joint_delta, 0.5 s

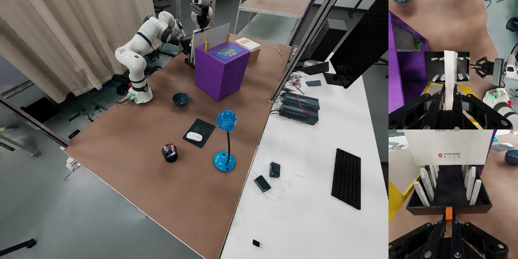R joints 80 62 31 -62 -62 82 139, 75 149 104, 66 -27 -70, -38 -92 0, 15. L joints -24 -7 -35 -110 -9 97 55, 228 82 393, -13 5 -99, -92 37 14, 19. Camera 856 -1144 861, -29 51 -81, 87 49 -1

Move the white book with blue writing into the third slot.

R495497503495499510493485 L469640477713625363417481
